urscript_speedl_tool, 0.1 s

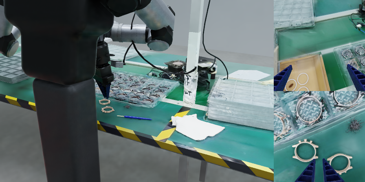R -130 480 1087, 17 98 13, 63 -1 -78, 15. L -311 298 1461, 54 60 59, 74 0 -67, 103. Camera 524, 0 39 92, 100 0 0

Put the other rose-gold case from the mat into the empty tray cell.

speedl(in_tool([0.001, -0.006, 0.002, 0.00, 0.00, 0.00]), a=5) # right
rq_move(217) # right
speedl(in_tool([0.000, 0.000, 0.000, 0.00, 0.00, 0.00]), a=5) # left
rq_move(0) # left
